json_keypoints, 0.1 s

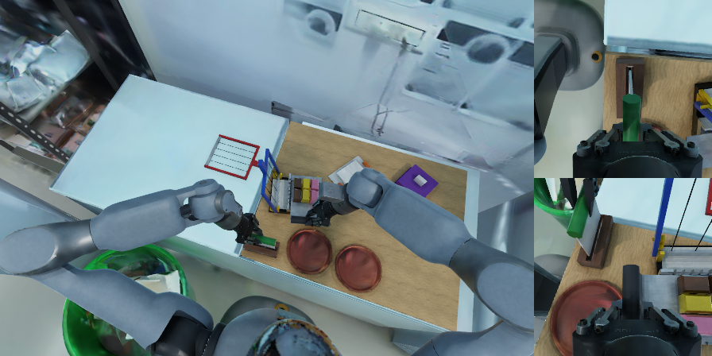R 406 22 128, -14 37 -92, 97 25 -5, 24. L 295 145 140, 3 -42 -91, 100 7 0, 22. Camera 104 57 1068, 39 14 -91, 33 -95 0
{"right": {"points": [422.7, -22.2, 238.3, 384.6, 16.2, 129.0, 427.1, 27.1, 126.8]}, "left": {"points": [291.9, 195.7, 248.5, 316.2, 146.4, 139.8, 274.5, 143.3, 139.9]}}

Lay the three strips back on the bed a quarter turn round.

{"right": {"points": [422.4, -22.4, 238.2, 396.0, 19.1, 128.2, 415.4, 24.1, 127.3]}, "left": {"points": [292.8, 196.1, 251.8, 306.6, 146.0, 143.2, 286.7, 144.6, 143.1]}}
